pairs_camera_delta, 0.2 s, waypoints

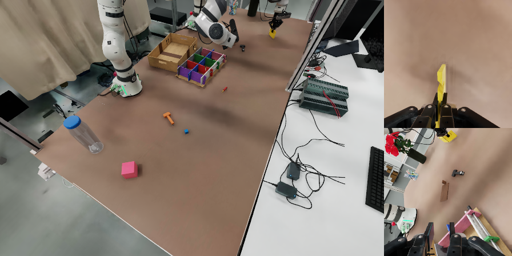R 209 -582 1142, 27 -35 90, 35 91 24, 28. L 755 -904 1618, 3 59 81, -98 17 -9, 6. Camera 858, -2 -59 -81

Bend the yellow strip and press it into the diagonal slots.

R: position x=-37 y=-69 z=+36 rotation rx=+6.2 ry=+5.4 rz=+3.4 grip=+1 | L: position x=-23 y=-13 z=-39 rotation rx=-8.0 ry=-6.5 rz=+0.0 grip=-6
